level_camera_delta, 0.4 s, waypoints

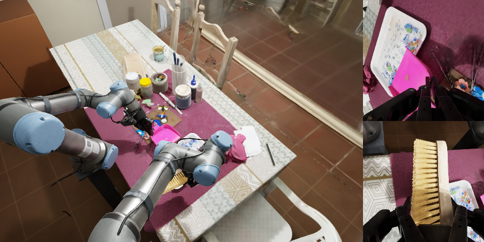R -2 925 415, -47 88 -4, -43 -19 88, 67. L -166 992 691, 44 85 -30, -82 51 24, 6. Camera 1082, 0 79 62, 100 0 0

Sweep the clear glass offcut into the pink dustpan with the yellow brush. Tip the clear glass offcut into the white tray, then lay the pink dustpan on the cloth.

R512509477499500500461 L514502482498498499494
